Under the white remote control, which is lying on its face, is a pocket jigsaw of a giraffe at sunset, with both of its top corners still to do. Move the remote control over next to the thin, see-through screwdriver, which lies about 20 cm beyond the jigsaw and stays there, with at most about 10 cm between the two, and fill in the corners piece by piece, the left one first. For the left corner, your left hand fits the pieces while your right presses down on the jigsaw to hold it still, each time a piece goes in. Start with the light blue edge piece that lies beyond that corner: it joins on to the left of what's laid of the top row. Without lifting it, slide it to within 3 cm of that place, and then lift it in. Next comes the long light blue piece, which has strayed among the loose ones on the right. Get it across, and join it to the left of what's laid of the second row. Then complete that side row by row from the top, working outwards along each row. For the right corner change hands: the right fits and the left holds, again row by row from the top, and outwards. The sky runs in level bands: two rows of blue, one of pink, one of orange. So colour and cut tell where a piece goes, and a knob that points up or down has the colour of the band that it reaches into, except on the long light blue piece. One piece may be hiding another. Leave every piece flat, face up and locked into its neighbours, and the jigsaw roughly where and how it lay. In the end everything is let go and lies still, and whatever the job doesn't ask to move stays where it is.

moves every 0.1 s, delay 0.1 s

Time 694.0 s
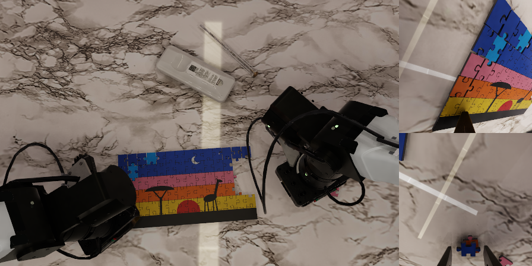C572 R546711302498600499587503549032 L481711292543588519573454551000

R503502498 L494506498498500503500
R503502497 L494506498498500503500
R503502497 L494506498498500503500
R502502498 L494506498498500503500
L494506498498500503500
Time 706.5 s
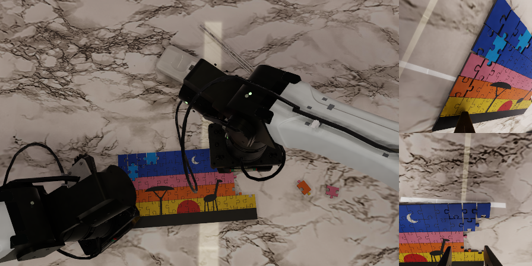C572 R519705311497600499600503506033 L481711292543588519573454551000

R501499502 L494506498498500503500
L494506497498500503500
L494506498498500503500
L494506498498500503500
R501500500502476499500 L494506498498500503500
R501500500502453499500 L494506498498500503500
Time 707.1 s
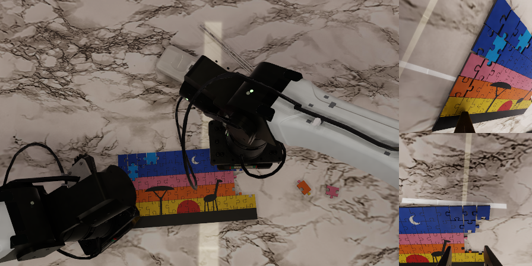C572 R519705312497600499600503508033 L481711292543588519573454551000

R501500499503432499500 L494506497498500503500
R500500499503421499500 L494506498498500503500
R501500499503416499500 L494506498498500503500
R500500498503413499500 L494506498498500503500
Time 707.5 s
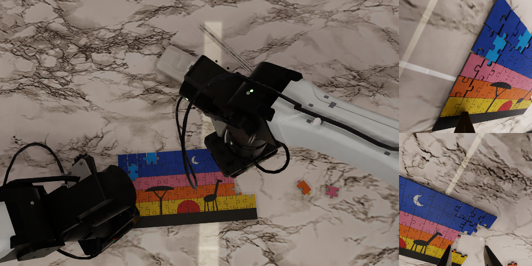C572 R519705311497600500575502566033 L481711292543588519573454551000

R504494500502431499500 L494506498498500503500
R508489502501449499500 L494506498498500503500
R517489505500461499495 L494506498498500503500
R524491507499466499495 L494506497498500503500
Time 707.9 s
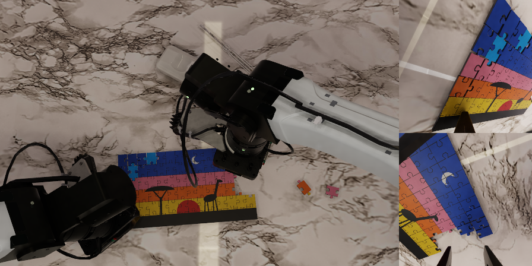C572 R521704313497600500527500596031 L481711292543588519573454551000

R530492508498467499500 L494506498498500503500
R534492507498467499500 L494506498498500503500
R537492504497467499500 L494506498498500503500
R539494500496467498500 L494506498498500503500
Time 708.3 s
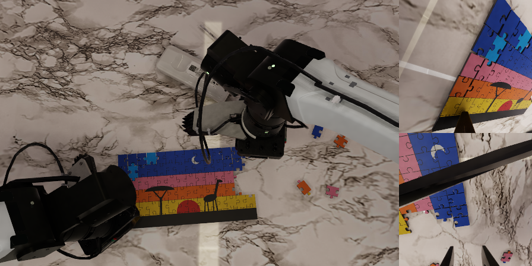C572 R528703319497600500500500600028 L481711292543588519573454551000

R539496499496467498500 L494506497498500503500
R539497497496467498500 L494506498498500503500
R538497495496466498500 L494506497498500503500
R538496495496466498500 L494506498498500503500
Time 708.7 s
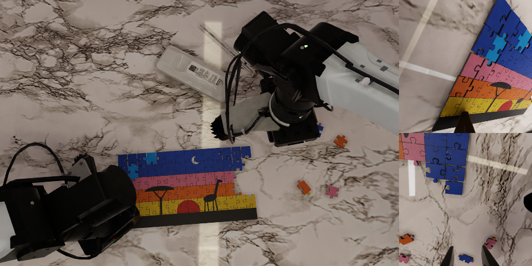C572 R539703323499600499473501596028 L481711292543588519573454551000

R536496495497466498500 L494506498498500503500
R536497496496467498500 L494506498498500503500
R531504496496469498500 L494506497498500503500
R525510495496472498500 L494506498498500503500
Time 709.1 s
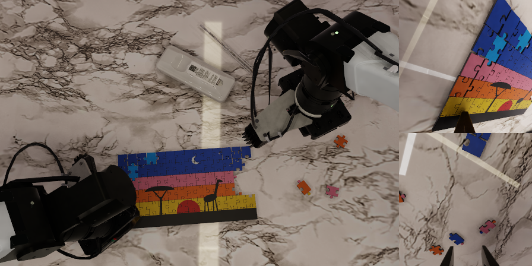C572 R548702327501600499448501585028 L481711292543588519573454551000

R519514492496475498500 L494506498498500503500
R512512491497481499500 L494506497498500503500
R509512492497483499500 L494506497498500503500
R508513492497485499500 L494506498498500503500
